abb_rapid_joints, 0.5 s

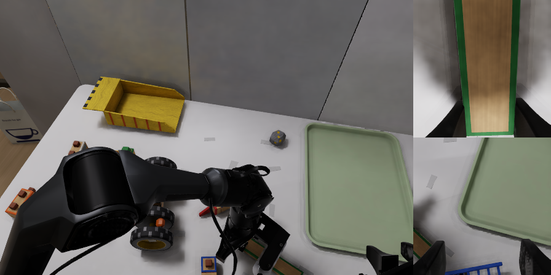R joints 21 36 -27 -6 41 5, 195 -246 215, 67 21 -71, 31 -95 1, 50. L joints -54 126 -83 1 51 59, 242 -25 16, 0 0 -100, -92 39 0, 31. Camera -20 -9 693, 61 14 -78, 22 -97 0
T_ROB_R: MoveAbsJ [20.8,35.7,-27.3,-5.9,40.9,5.2], vmax, fine, tool0;
T_ROB_R: g_MoveTo 50.5;
T_ROB_L: MoveAbsJ [-53.8,126.1,-82.9,0.5,50.7,58.8], vmax, fine, tool0;
T_ROB_L: g_MoveTo 30.8;

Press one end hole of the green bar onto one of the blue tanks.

T_ROB_R: MoveAbsJ [20.8,35.2,-26.7,-5.3,39.7,4.8], vmax, fine, tool0;
T_ROB_R: g_MoveTo 50.8;
T_ROB_L: MoveAbsJ [-53.8,122.5,-85.2,0.5,56.8,58.3], vmax, fine, tool0;
T_ROB_L: g_MoveTo 0.0;
